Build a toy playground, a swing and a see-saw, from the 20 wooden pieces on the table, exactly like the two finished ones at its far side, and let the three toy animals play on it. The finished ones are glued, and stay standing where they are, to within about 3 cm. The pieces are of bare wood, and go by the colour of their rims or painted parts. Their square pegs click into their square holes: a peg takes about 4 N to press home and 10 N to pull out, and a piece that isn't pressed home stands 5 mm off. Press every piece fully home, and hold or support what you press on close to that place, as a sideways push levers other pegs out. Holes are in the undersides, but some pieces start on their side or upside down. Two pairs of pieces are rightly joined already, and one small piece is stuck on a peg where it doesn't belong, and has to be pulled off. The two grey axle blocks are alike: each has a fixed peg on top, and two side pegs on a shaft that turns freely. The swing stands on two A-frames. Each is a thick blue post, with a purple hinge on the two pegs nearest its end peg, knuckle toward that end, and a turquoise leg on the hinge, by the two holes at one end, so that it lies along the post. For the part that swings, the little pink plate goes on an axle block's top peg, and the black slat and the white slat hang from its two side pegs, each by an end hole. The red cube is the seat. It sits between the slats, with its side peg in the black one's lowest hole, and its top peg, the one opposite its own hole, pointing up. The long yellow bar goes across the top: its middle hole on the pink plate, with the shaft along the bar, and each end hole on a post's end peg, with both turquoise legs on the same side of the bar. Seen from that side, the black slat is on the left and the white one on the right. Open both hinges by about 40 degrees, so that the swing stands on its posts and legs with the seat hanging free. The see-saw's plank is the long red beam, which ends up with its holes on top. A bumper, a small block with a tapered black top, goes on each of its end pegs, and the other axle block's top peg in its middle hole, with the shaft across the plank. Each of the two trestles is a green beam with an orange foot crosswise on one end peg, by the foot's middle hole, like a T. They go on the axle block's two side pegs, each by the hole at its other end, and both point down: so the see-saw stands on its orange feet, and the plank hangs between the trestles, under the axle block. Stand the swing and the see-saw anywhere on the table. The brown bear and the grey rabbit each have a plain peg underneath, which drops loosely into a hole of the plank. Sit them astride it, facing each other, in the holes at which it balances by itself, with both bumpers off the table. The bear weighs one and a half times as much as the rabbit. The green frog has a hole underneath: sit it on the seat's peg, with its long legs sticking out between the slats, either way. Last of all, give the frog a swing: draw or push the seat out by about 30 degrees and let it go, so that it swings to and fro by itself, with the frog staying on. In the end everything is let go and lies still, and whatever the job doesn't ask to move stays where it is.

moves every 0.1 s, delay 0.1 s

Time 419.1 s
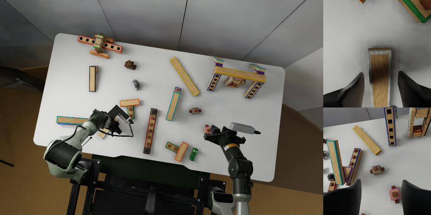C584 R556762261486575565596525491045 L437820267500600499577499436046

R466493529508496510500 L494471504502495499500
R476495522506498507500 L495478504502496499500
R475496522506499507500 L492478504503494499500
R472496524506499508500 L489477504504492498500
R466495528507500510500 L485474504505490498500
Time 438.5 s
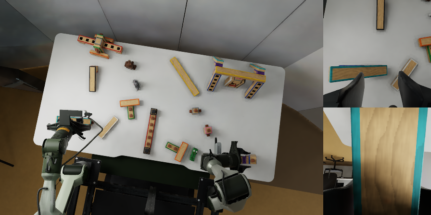C584 R596795223585553500501499600054 L409770269499589545600502499046

R464490501500503507500
R457497503500505513500
R460502503500505514500
R460506505499504517500
R459508506499504519500
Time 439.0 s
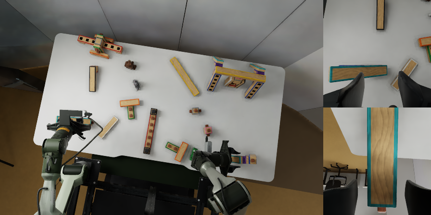C584 R581794223577564494507501600054 L409770269499589545600502499046

R463508507499503517500
R460510509500502518500
R456511511500502520500
R455511512500501520500
R453510513500500521500
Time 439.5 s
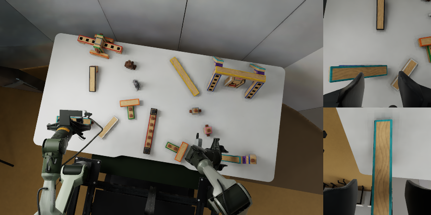C584 R567797225561578487512506599054 L409770269499589545600502499046

R451509513500499521500
R451509513500499520500
R449508513500499520500
R449508513499499520500
R447507513499498520500
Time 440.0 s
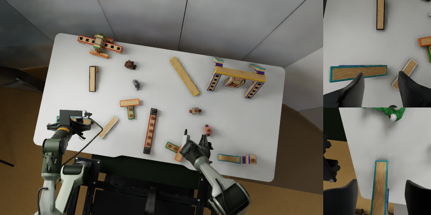C584 R552799228543589485512511599054 L409770269499589545600502499046

R462505510500498515500
R461505510501498514500
R458505511500498515500
R450505513500498518500
R459503512501498515500
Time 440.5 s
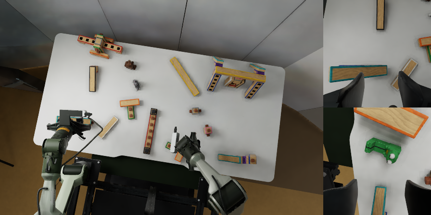C584 R537801230526595481509517598054 L409770269499589545600502499046

R459503511501498515500
R456503511501498516500
R449503513501498518500
R458502512501499515500
R457501512502499515500
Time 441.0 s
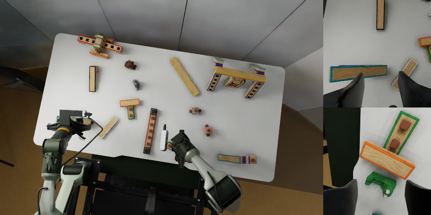C584 R520802232506597478504522598054 L409770269499589545600502499046

R455501512501499516500
R448501514502498517500
R458500513502499514500
R457500513503499514500
R455500513502499515500
